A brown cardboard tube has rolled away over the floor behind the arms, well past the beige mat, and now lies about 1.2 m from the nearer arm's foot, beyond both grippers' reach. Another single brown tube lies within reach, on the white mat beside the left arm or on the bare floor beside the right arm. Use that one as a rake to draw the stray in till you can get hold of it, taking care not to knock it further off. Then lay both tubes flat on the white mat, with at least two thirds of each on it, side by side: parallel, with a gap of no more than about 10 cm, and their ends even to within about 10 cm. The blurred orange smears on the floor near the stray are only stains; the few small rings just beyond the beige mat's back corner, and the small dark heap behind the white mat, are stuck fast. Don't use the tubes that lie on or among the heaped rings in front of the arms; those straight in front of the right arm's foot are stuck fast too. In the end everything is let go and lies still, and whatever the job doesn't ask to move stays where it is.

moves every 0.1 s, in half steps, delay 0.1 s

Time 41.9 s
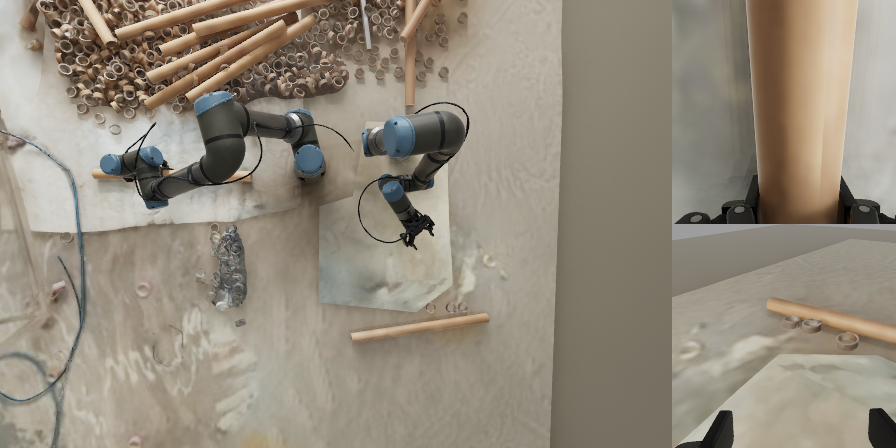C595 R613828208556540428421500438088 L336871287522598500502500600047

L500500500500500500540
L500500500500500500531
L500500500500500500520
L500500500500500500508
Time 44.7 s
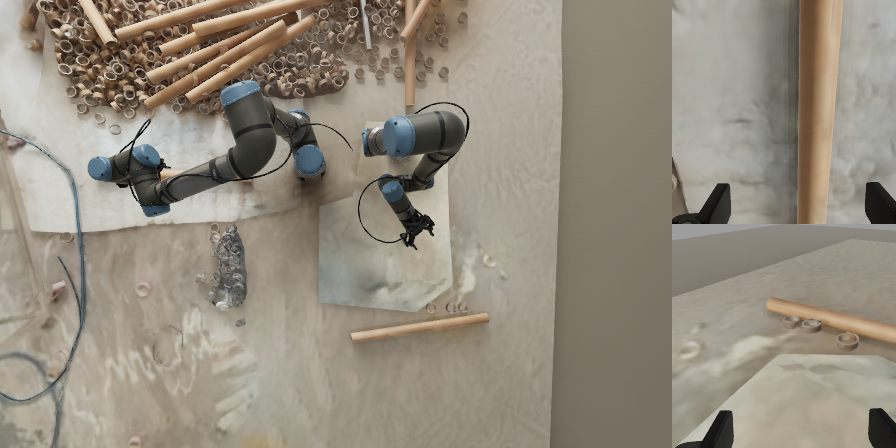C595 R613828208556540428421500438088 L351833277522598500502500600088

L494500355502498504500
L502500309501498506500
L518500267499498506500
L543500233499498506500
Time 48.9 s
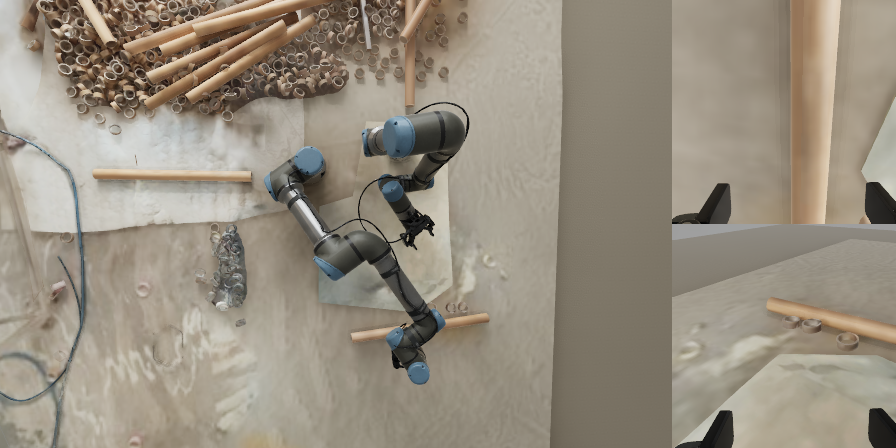C595 R613828208556540428421500438088 L603842097521598494489508599088

L650518554500500498500
L562510526
L514504505
hold
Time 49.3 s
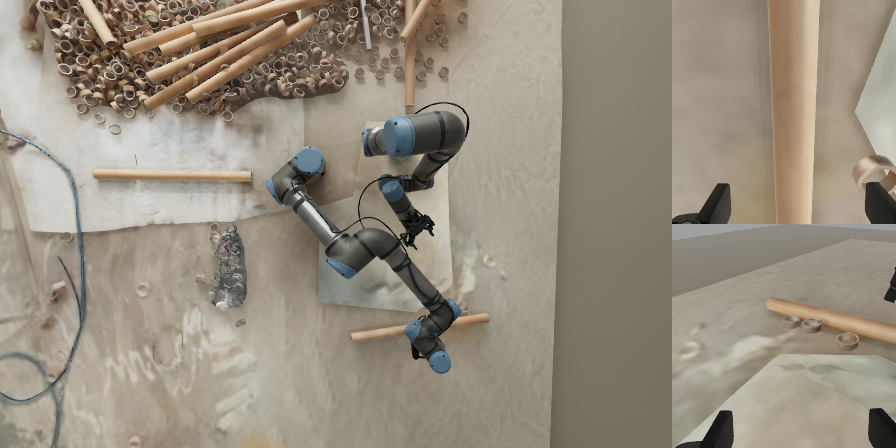C595 R613828208556540428421500438088 L623845104521598494489508599088

hold
hold
hold
L503554492
L503654484
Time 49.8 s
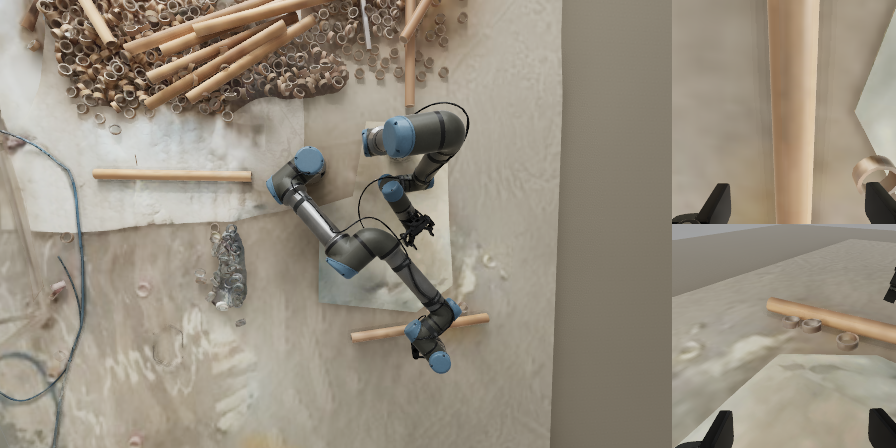C595 R613828208556540428421500438088 L624846104521597494489508599088

L500696484
L495628491
L496540498
hold
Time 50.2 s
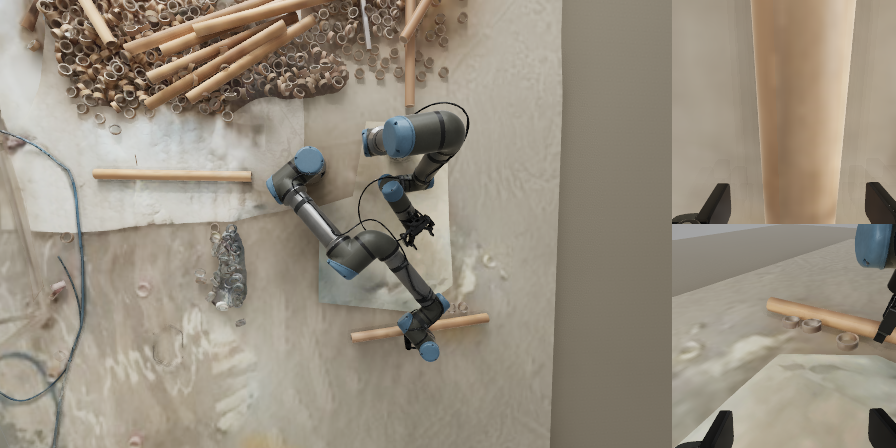C595 R613828208556540428421500438088 L624871102521597494489508599088

hold
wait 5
L500498500500500500460
L500498500500500500460
L500498500500500500460
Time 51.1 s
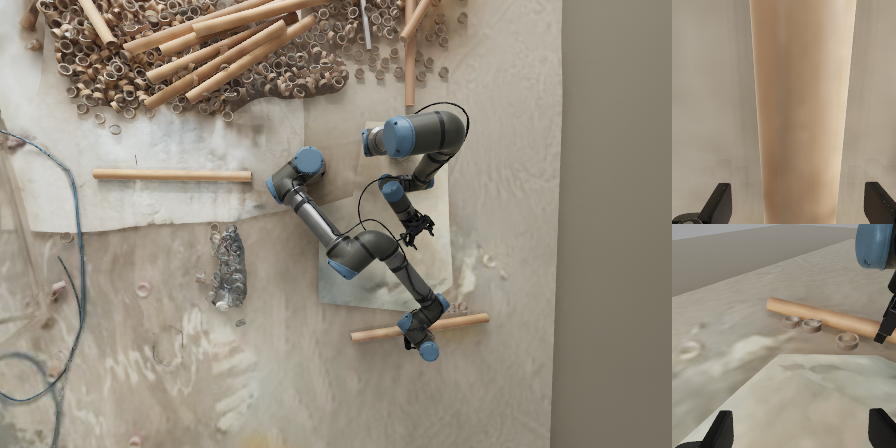C595 R613828208556540428421500438088 L624871102521598494489508599079

L500498500500500500460
L500498500500500500467
L500498500500500500476
L500498500500500500476
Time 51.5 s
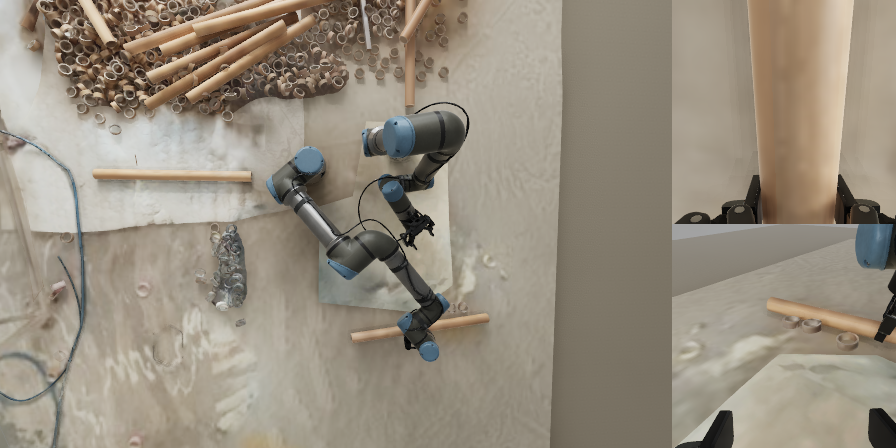C595 R613828208556540428421500438088 L624871102521598494489508599046

L500498500500500500476
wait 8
L500458500
L499382508
L499350512
L499402510
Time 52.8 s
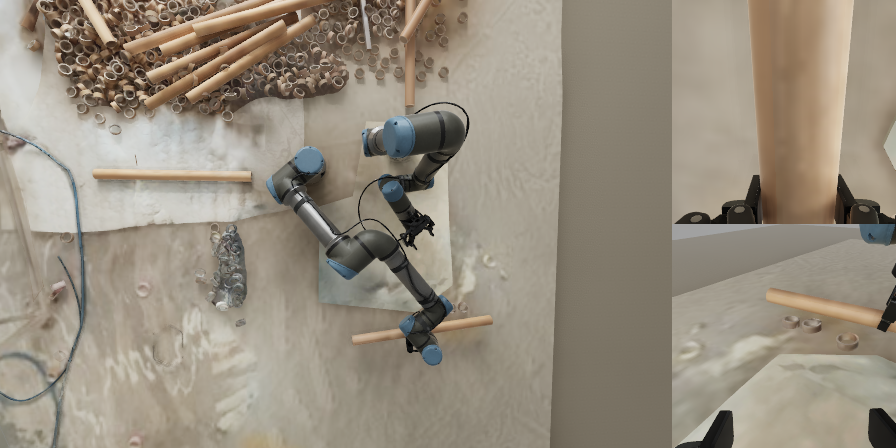C595 R613828208556540428421500438088 L623859103521598494489508599046

L503474506
L504504502
L504504502
L502502502
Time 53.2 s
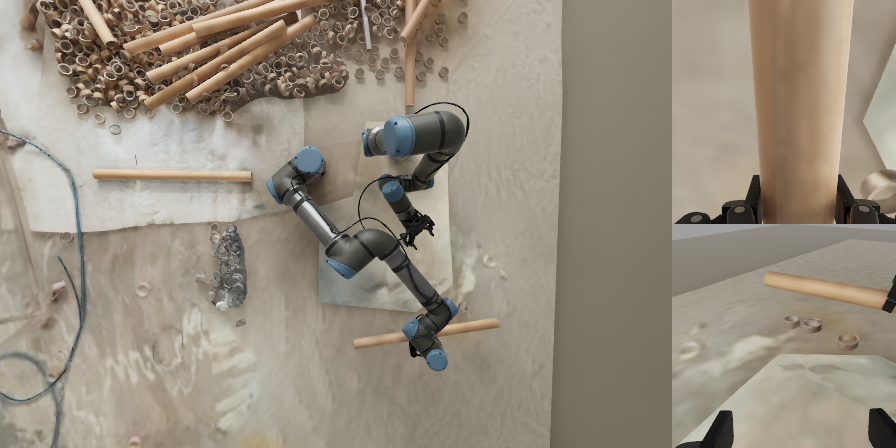C595 R613828208556540428421500438088 L623851103522597494489508599046

L502508504
L502506502
hold
hold
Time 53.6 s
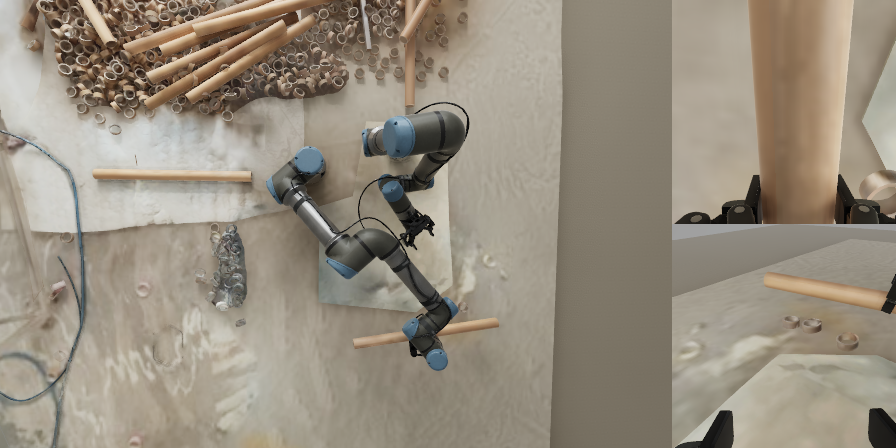C595 R613828208556540428421500438088 L623851104521598494489508599046

L500504502
L500504500
hold
hold
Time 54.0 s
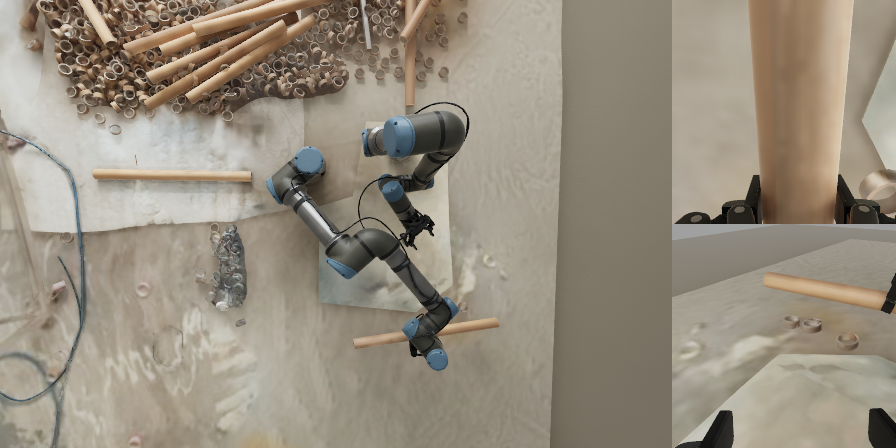C595 R613828208556540428421500438088 L624851104521598494489508599046

hold
hold
L486496495500504500490
L452482481500512500490
L395460460500526500490
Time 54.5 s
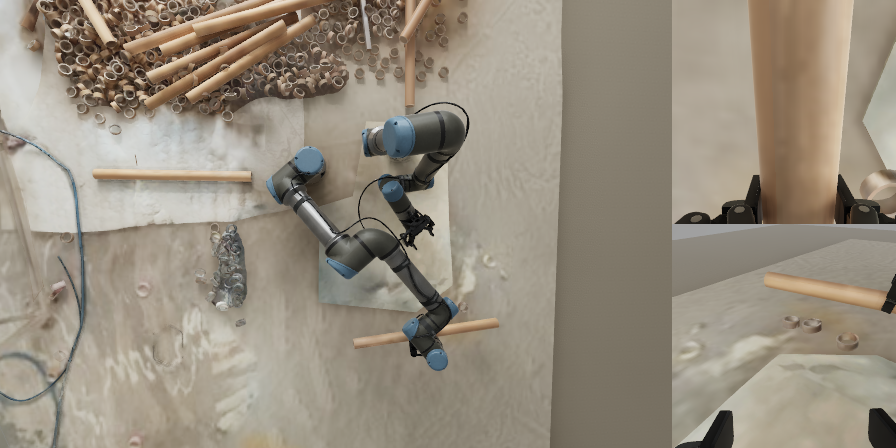C595 R613828208556540428421500438088 L622851103521598494490508599046

L337434442500538500490
L285420436500550500490
L240408441500558500490
L201400458500568500490
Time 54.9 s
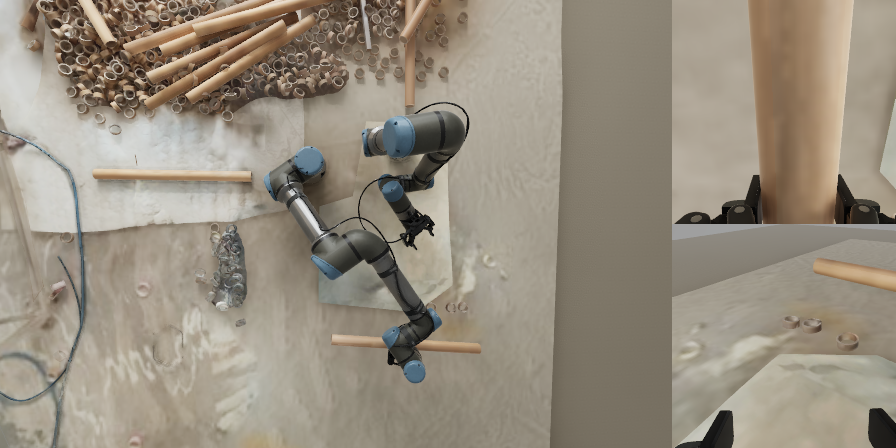C595 R613828208556540428421500438088 L591841094519598490515507599046

L299432481500544500490
L281432499500550498490
L237428523500560498490
L265434522500554498490
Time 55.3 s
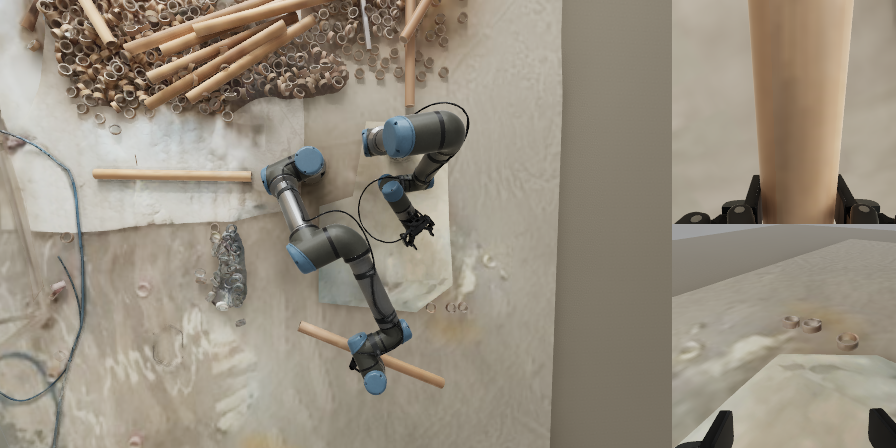C595 R613828208556540428421500438088 L548828091514598485548507588046

L269436547500554498490
L239440580500562498490
L268446575500556498490
L284450594498554500490
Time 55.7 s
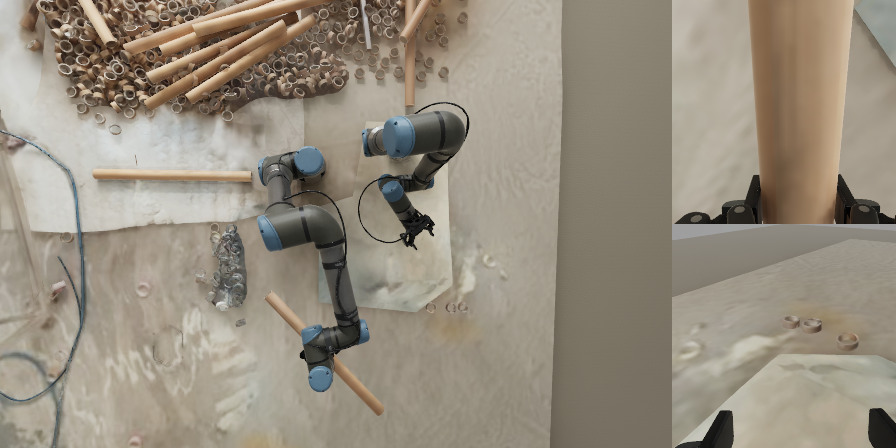C595 R613828208556540428421500438088 L499816101508598481578505563046

L273460627498562498490
L298464616498554500490
L325470626498552498490
L325480650498556498490
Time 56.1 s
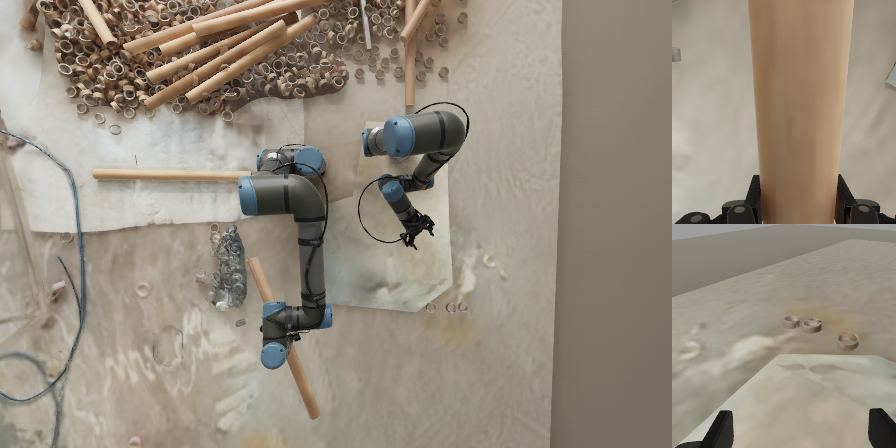C595 R613828208556540428421500438088 L463810121502598479594505533046

L345480636498550498490
L375486629498544500490
L382494640498546500490
L358498684498558500490
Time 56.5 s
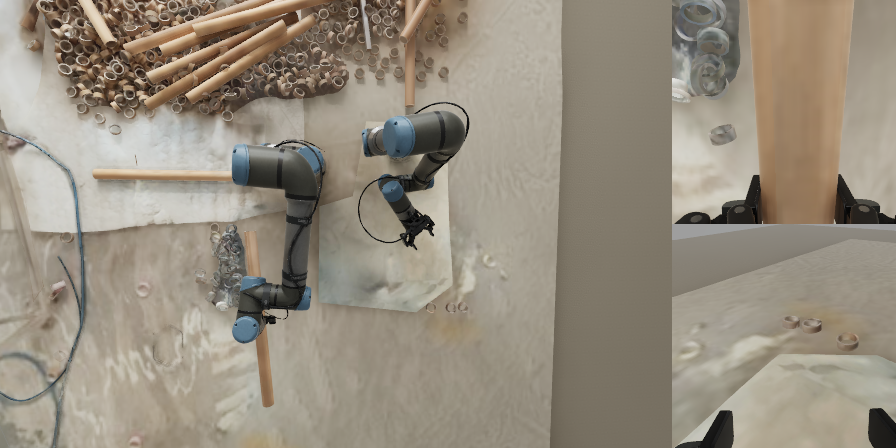C595 R613828208556540428421500438088 L437808146496598479600504503046

L397500653496548500490
L429504616498536500490
L459502570498522500490
L483500531498508500490
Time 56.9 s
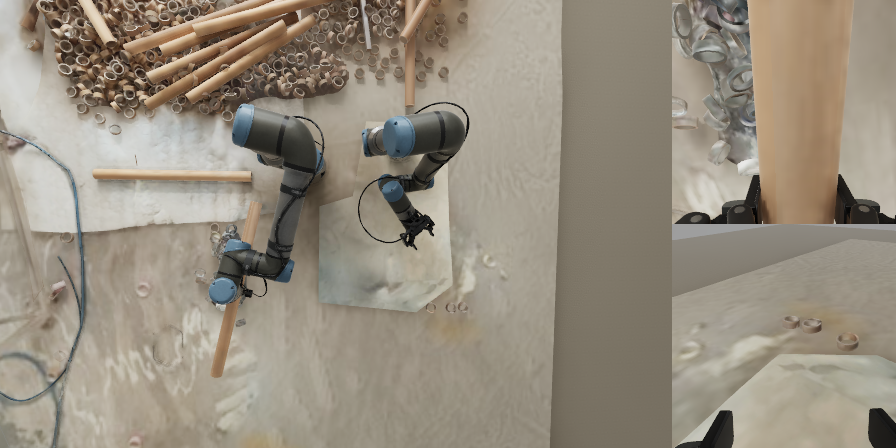C595 R613828208556540428421500438088 L418808172490597479597504474046

L495498508
hold
hold
hold
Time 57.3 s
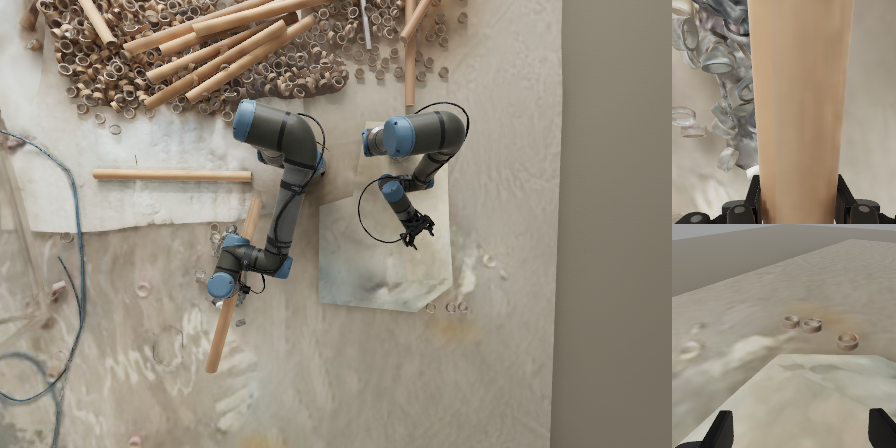C595 R613828208556540428421500438088 L417808174490597479596504472046

L483506506500506500490
L437526526500522498490
L374556562500546498490
L315584605500568498490
L281604652500584498490
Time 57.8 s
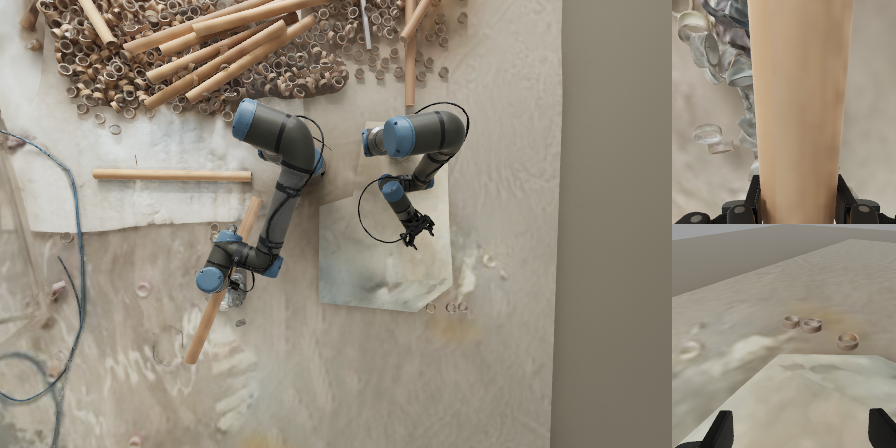C595 R613828208556540428421500438088 L403814181487597481589503455046

L271618695500594496490
L354580639500562498490
L369580658500564498490
L369588695498572500490
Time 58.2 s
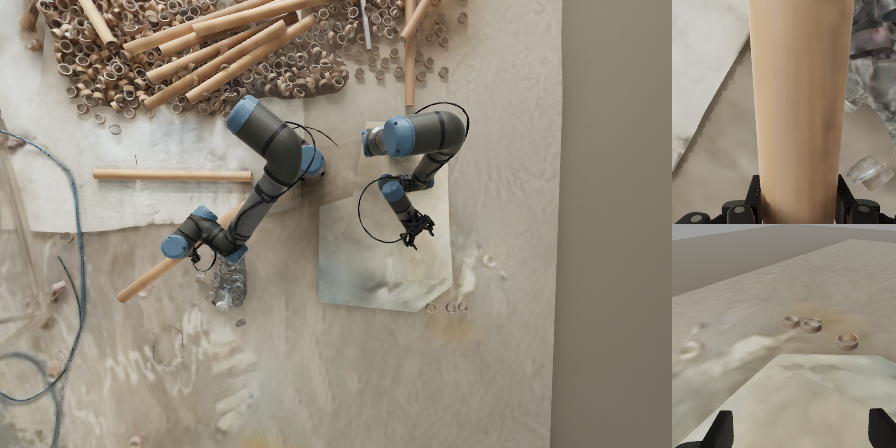C595 R613828208556540428421500438088 L368831210481597488558502418046

L387578676498562498490
L418572667498556500490
L432568666498554500490
L427580702500564500490
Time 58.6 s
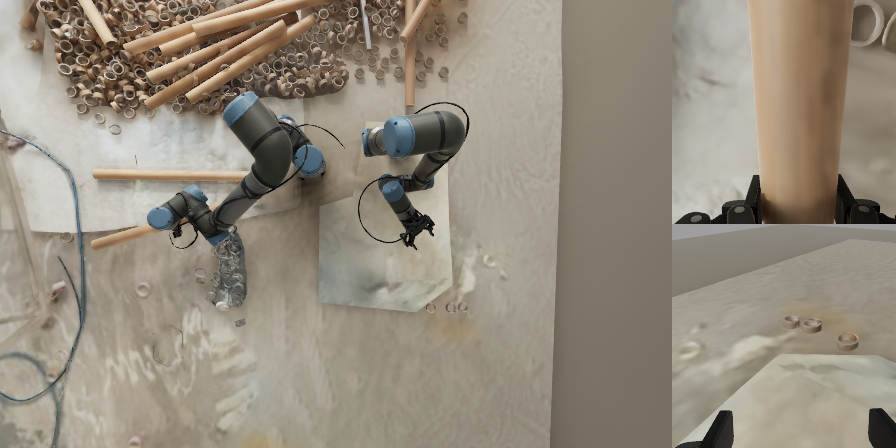C595 R613828208556540428421500438088 L349845242478597495522500402046

L462550627500538500490
L487524557500518500490
L499508514
hold
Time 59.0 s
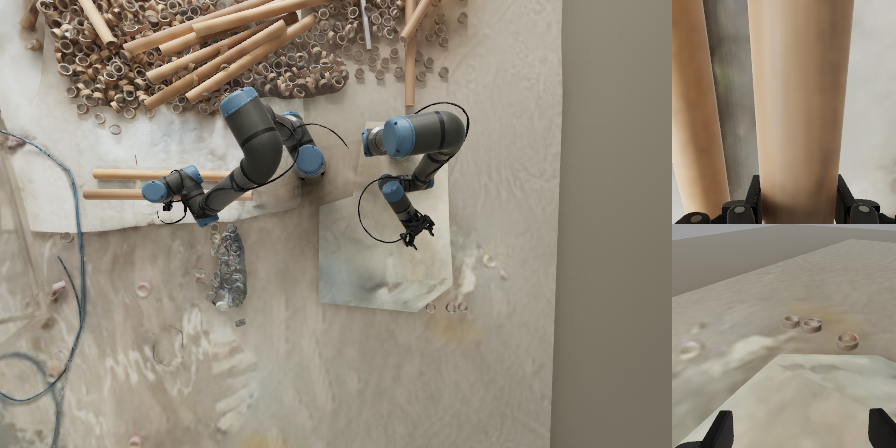C595 R613828208556540428421500438088 L342853264477597500499500400046

hold
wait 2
L498534498
L498596498
L500620500
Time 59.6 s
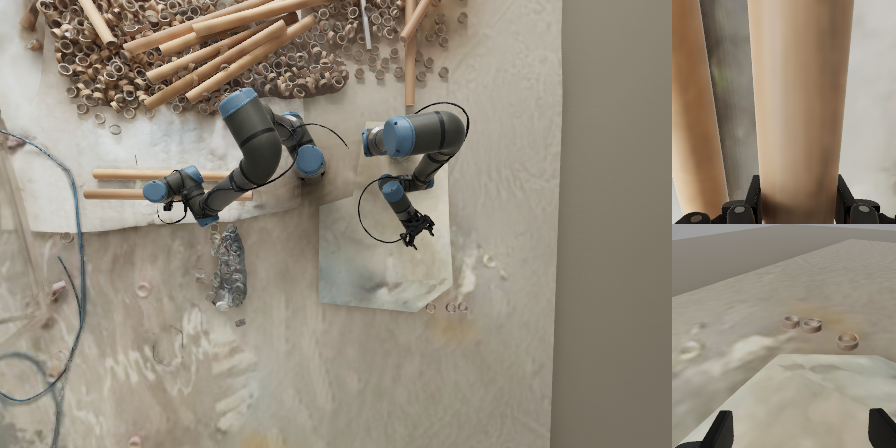C595 R613828208556540428421500438088 L341857263477597500498500400046

L504578502
L502522500
hold
hold
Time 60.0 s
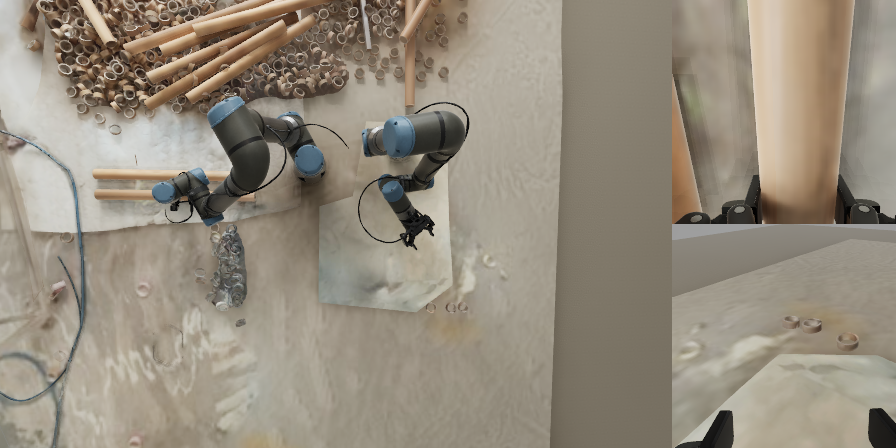C595 R613828208556540428421500438088 L342870264477597500498500400046

hold
L500500500
L500502500
hold
L500502500500500498520
L500502500500500498520
L500502500500500498520
L498502500500500500512
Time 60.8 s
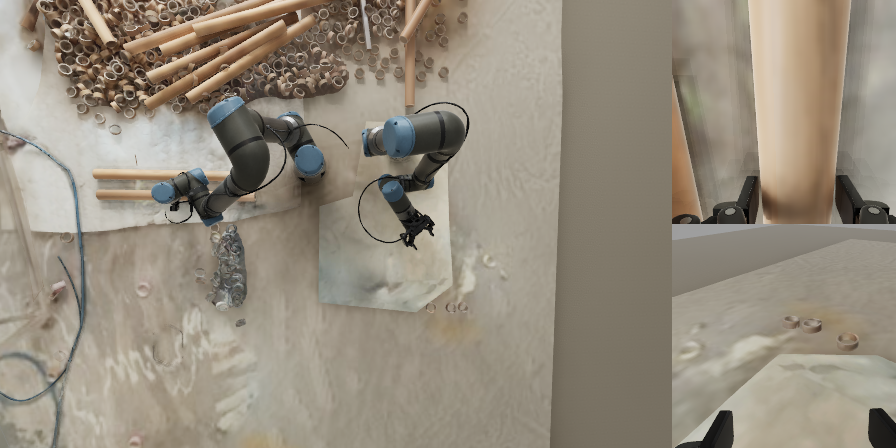C595 R613828208556540428421500438088 L342870264478598500498500400060

hold
hold
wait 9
L498482500
L494434497
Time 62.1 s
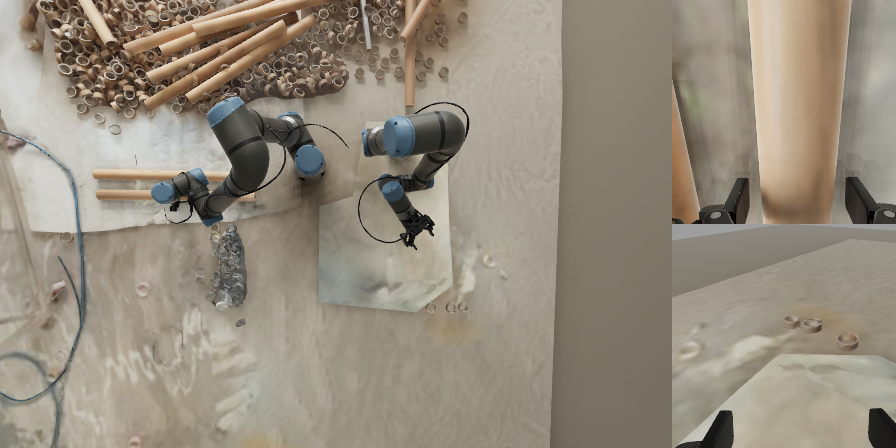C595 R613828208556540428421500438088 L342870264478598500498500400066

L492374495
L496334498
L504336502
L508380503
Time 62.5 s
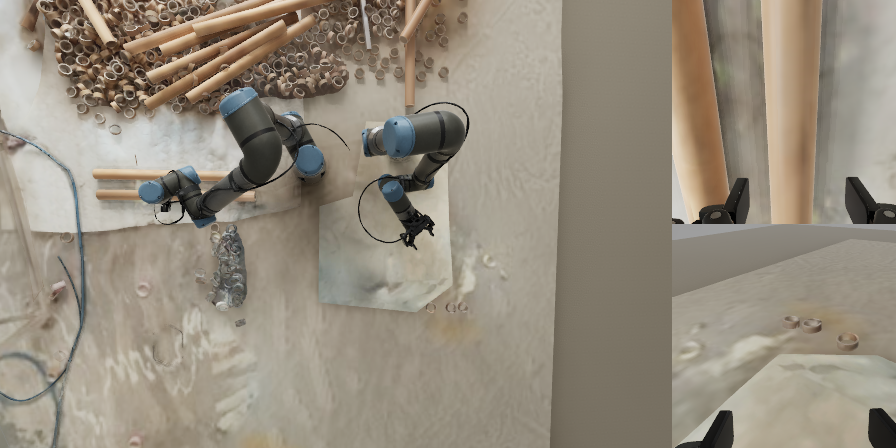C595 R613828208556540428421500438088 L341848263478598501498500400066

L506442503
L502484500
hold
hold
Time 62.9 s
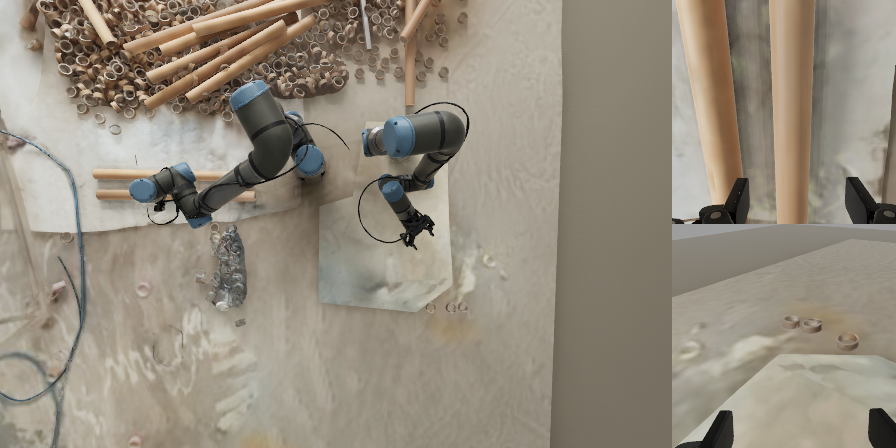C595 R613828208556540428421500438088 L342837264478598501498500400066

hold
hold
hold
hold
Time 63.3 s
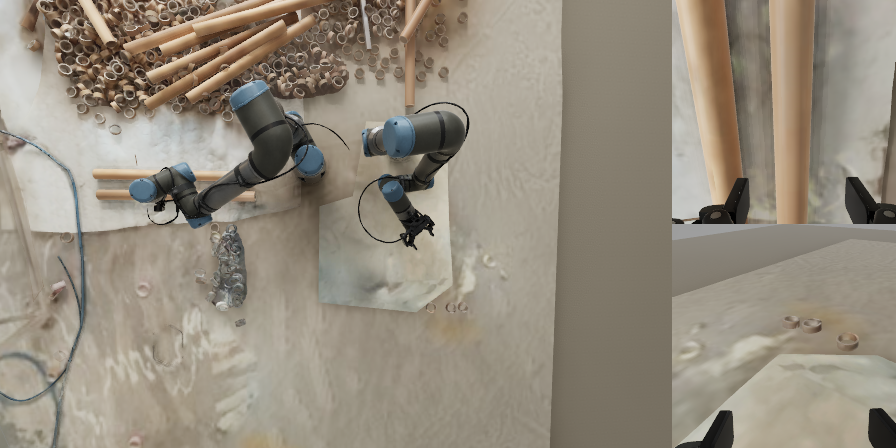C595 R613828208556540428421500438088 L342837264478598500498500400066

hold
hold
hold
hold
